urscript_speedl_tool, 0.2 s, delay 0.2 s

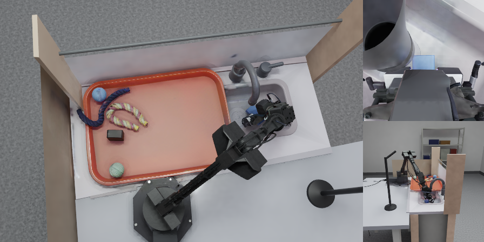R 278 908 280, -22 93 29, 77 -2 64, 28. Camera 947, 5 96 27, 100 -5 0

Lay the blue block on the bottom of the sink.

speedl(in_tool([0.000, 0.000, 0.020, 0.00, 0.00, 0.00]), a=5)
rq_move(255)
